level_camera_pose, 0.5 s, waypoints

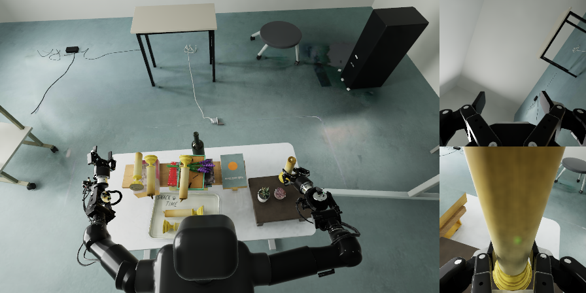R 349 1126 567, -29 49 82, 92 -11 38, 41. L -600 1080 661, -17 -10 98, 44 88 16, 87. Camera 1383, 0 85 53, 100 0 0
R587782392471549582592489538041 L350770415483490598544588516087

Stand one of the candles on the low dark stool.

R591785390475550583596500529000
